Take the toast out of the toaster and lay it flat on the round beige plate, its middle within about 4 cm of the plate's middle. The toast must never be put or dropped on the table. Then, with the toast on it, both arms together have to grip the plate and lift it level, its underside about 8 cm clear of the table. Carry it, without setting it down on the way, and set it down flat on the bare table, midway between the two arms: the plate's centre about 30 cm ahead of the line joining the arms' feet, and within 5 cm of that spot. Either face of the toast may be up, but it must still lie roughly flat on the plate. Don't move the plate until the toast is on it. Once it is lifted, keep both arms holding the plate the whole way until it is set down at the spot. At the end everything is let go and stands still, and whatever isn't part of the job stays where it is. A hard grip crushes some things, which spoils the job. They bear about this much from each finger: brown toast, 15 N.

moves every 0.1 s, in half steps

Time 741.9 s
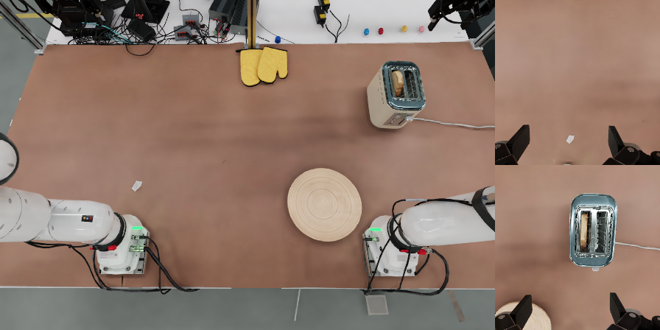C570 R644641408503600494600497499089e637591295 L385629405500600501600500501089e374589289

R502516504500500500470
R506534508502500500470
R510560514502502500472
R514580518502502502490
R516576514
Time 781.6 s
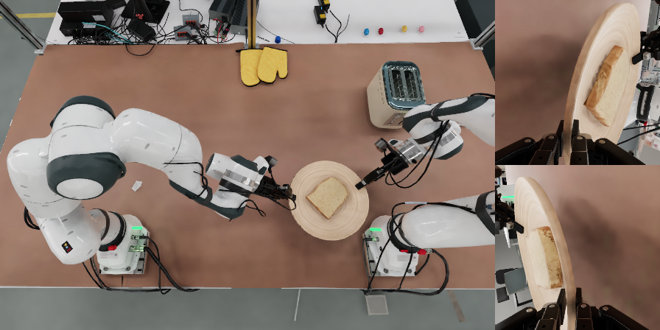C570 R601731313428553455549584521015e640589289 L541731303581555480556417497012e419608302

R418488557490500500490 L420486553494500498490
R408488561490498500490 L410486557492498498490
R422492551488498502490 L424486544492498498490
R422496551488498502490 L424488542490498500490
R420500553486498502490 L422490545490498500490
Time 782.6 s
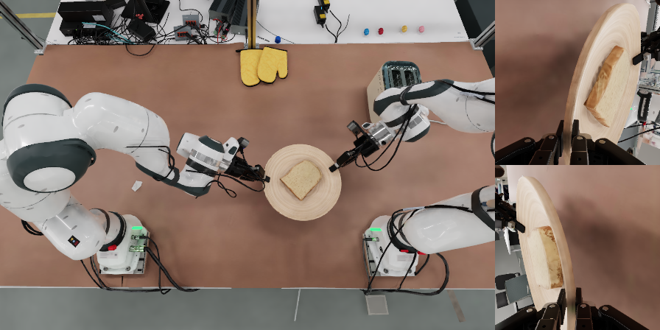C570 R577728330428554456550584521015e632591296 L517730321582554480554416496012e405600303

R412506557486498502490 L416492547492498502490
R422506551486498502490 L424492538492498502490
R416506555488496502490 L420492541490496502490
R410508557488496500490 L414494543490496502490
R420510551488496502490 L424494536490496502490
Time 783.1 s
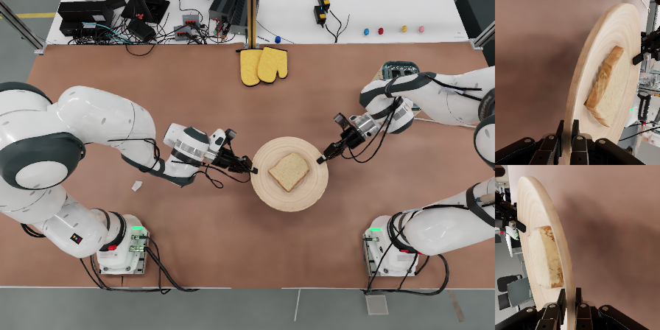C570 R566727338428553455550584520015e627593302 L505729329582553479554416496012e400597303

R414510555488496502490 L418494541490496502490
R410512559488496502490 L412494543490496504490
R418514551488496502490 L422494537490496504490
R412514555488496500490 L416494539490494504490
R408514557488496500490 L412494539490494504490
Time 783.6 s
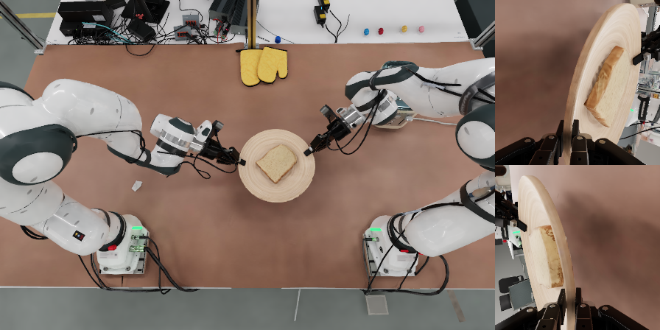C570 R554727346428553455550585520014e622596307 L493729338582553478553416496012e395596304

R418516551488496500490 L422494533490494504490
R412518555488498502490 L416496537490494504490
R408522557488498502490 L412498539490494504490
R420522549488498502490 L422498533490496504490
R424542546490498500490 L428518528490494504490
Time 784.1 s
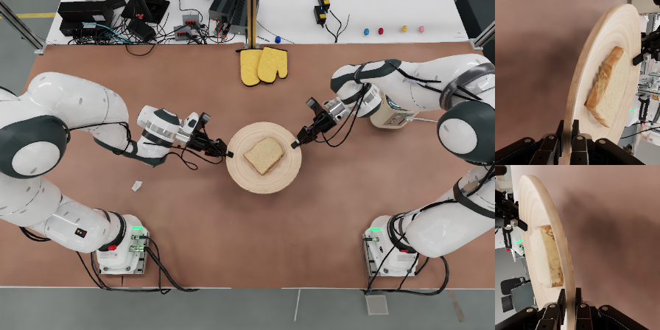C570 R542727354428552454549585519014e617601313 L481729346582553478553415497012e391596305

R432562542490496500490 L436538522490494504490
R448586532490496500490 L452564510490496504490
R462604524490498500490 L466582502490496504490
R476594518490498500490 L480576498490498502490
R484594518492498500490 L488576498492498502490
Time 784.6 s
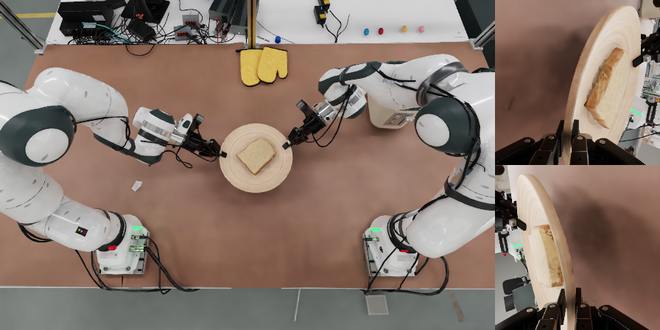C570 R535736356428551453549585517014e612607320 L475737348582554478555416498012e391598311

R490586522 L494570500492498502490
R492576524 L496562500494496500490
R490568522 L496554498494496500490
R490564522 L496548498496496500490
R490552520 L494536496496496502490
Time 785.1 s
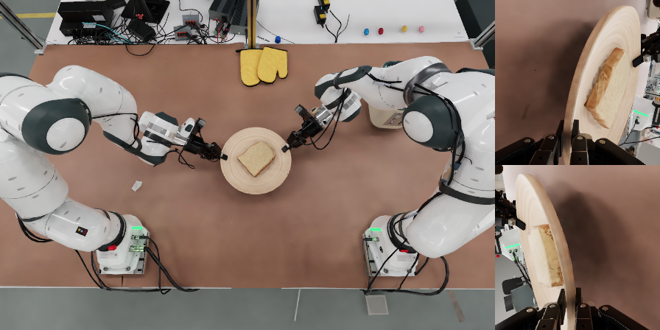C570 R536744356429551452550585516014e609612324 L475745349582553478554416499012e394603318

R490548520 L494532496
R490544520 L494528496
R490544520 L494528496
R490546518 L494530496
R490548518 L494532494
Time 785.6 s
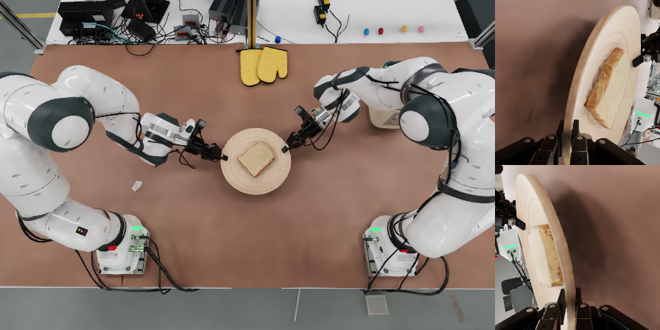C570 R536746357429551452550585516014e609613325 L475747349582553478554416499012e394604320

R490550518500498502490 L494532494
R490550518 L494534494
R490550518 L494534494
R490546518 L494528494
R490542518 L494524494
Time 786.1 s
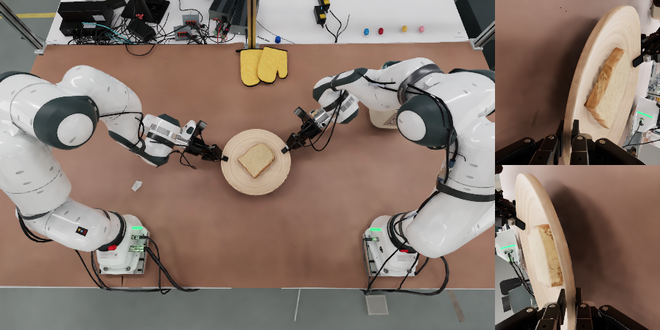C570 R536748357429551452550585517015e608615327 L475749349582553478554416498012e395606322

R488538518 L494520494
R488536518 L492518494
R490534516 L494518492
R494528514 L498514490
R498520510 L500510490
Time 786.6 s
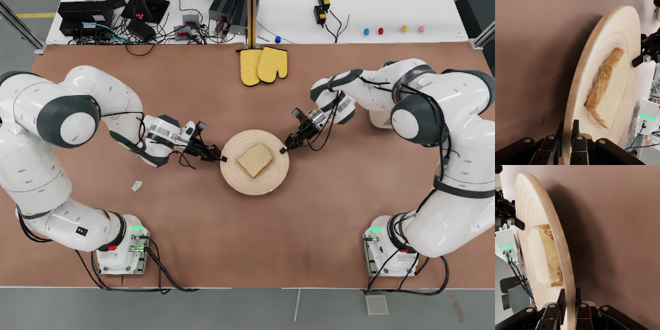C570 R534752358429550451548586518015e607618329 L473752349581554479555417500012e395607323

R500510508 L504502490
R502506508 L504502492
R502506508 L504502492
R502506508 L504502492
R502506508 L504502492
R502506508 L504502492
R502506508 L504502492
R502506508 L504502492
R502506508 L504502492
R502506508 L504502492
R502506508 L504502492
R502506508500502498525 L504502492498500500528
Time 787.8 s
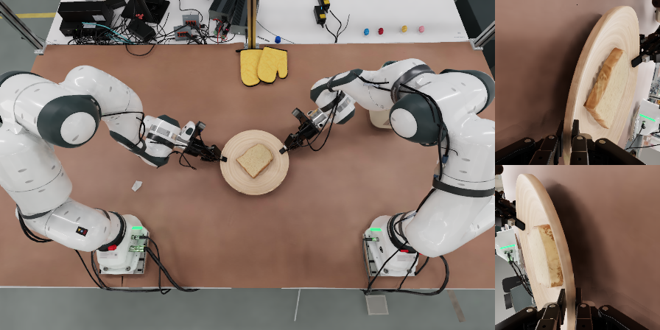C570 R534752358428550451548586517015e607619330 L473752349582554479555417500012e395607323

R502506508500502498525 L504502492498500500528
R502506508500502498525 L504502492498500500528
R504504506500502498514 L500504486498504500517
R510500504 L494508484498504502506
R512496502 L492508486
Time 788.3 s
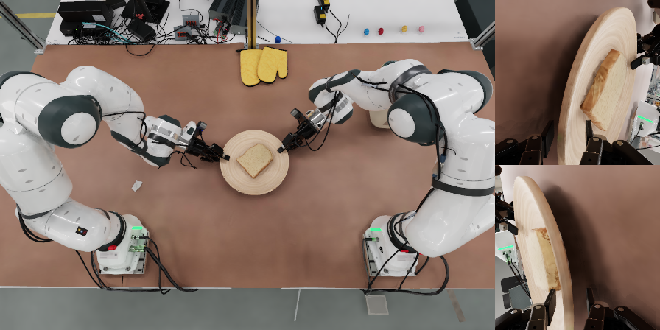C570 R533753359428550451548586518039e607620331 L475751349582553480555416501040e396607323

R512496502 L492506488
R510496500 L492502492
R510496500 L492500494
R508496498 L492498494
R506496496 L492498494
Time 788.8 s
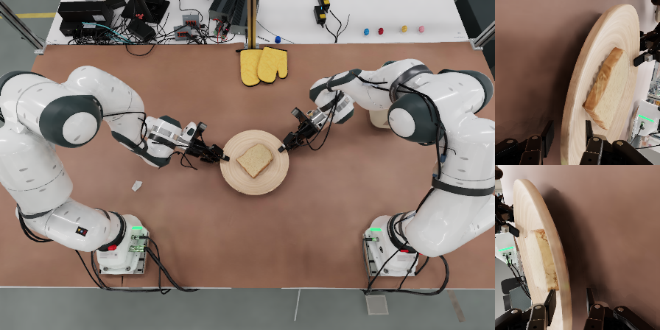C570 R534753359428550452549586517039e607620331 L475752349582553479555416501040e396608323

R504496494 L492498494
R514488500 L482490500
R522482506 L472482506
R538468518 L454466512
R550456524 L442450516
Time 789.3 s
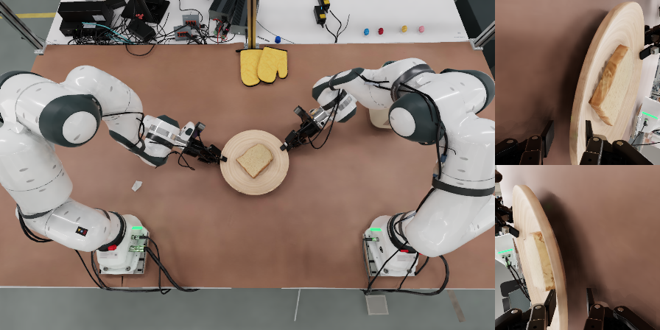C570 R537753362428551453550585516039e608619331 L471752349581555477556417500040e395607322

R552434524 L438428516
R550418522 L440412516
R540402514 L450396510
R532392506 L460386506
R522400496 L470394502
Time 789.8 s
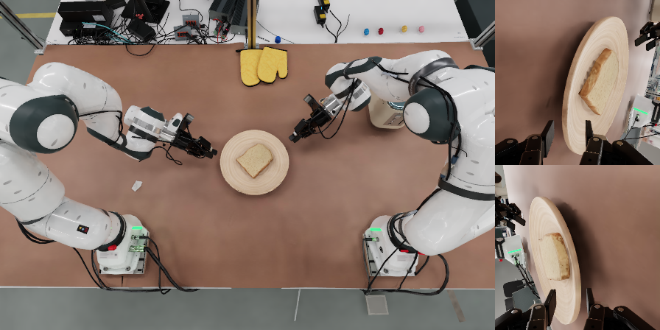C570 R545740369427550454549586516039e613614328 L462740352581554477556417501040e388600315

R518412490 L476406498
R512440486 L482434496
R510464484498494500500 L488458496
R508482482498494500500 L492476498
R506490484498494500500 L494484500
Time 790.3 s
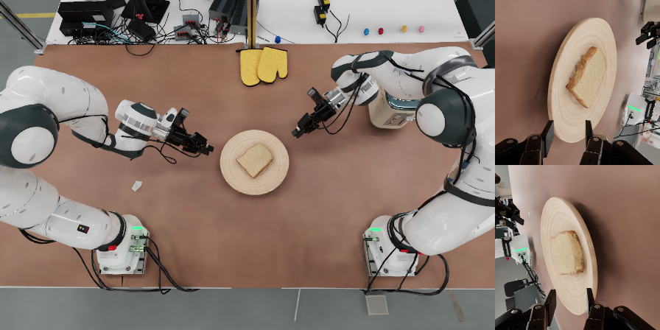C570 R546732369427551454549586516039e616609324 L460732352581555478556417500040e385595306

R506490484498494500500 L494486502
R504488488498494500500 L496486502
R502488490 L496486504
R500490496 L496488502
R498490498 L498490500
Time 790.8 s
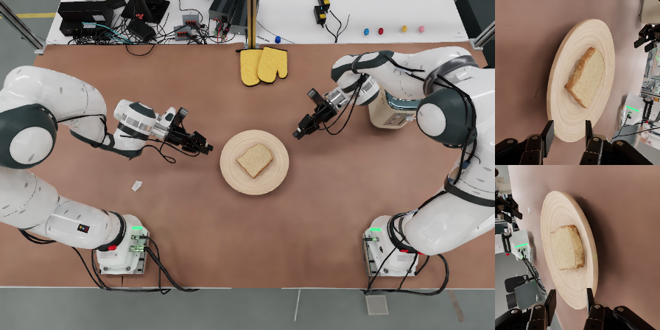C570 R547732367428550452549586516039e616608323 L460731352581554478555417501040e384594306

R498494500 L498494498
R498496500
hold
hold
hold
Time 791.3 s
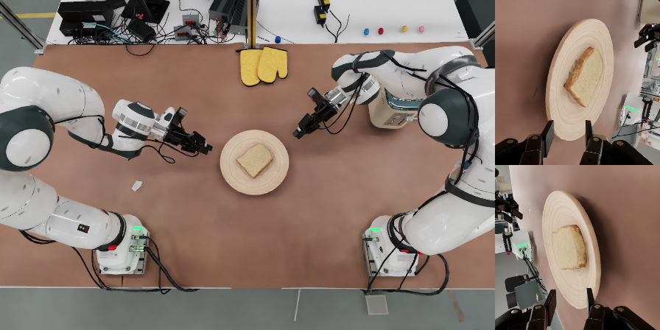C570 R547731367428550451549586517039e617608323 L459730352581554478555417501040e384594304

hold
hold
hold
hold
hold
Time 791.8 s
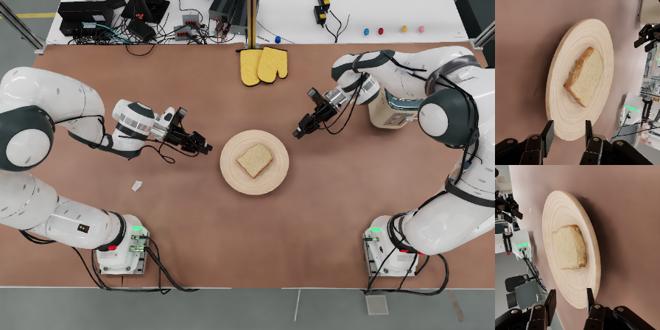C570 R547731367428550451549586516039e617608323 L459730352581554478555417501040e384594304

hold
hold
hold
hold
hold
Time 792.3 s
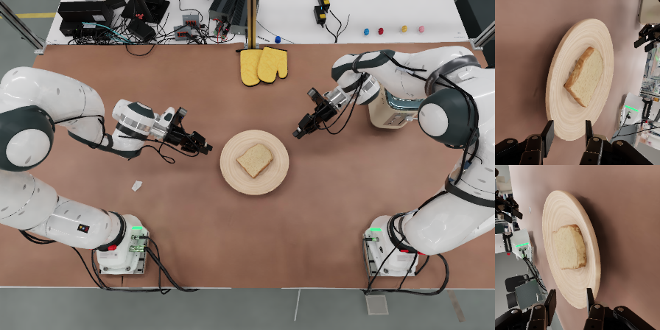C570 R547731367428550451549586516039e617608323 L459730352581554478555417501040e384594304

done
